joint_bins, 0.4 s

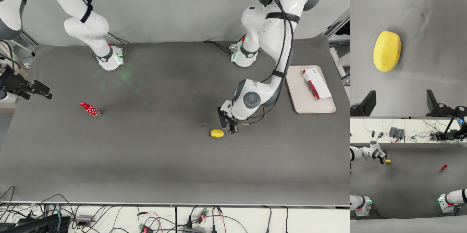R joints -21 21 1 -119 -1 140 62, 552 -197 96, 0 0 -100, -98 -17 0, 78. Camera 836 -481 1043, -34 -4 -94, -1 100 -4

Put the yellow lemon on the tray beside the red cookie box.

127 148 122 152 130 125 140 226
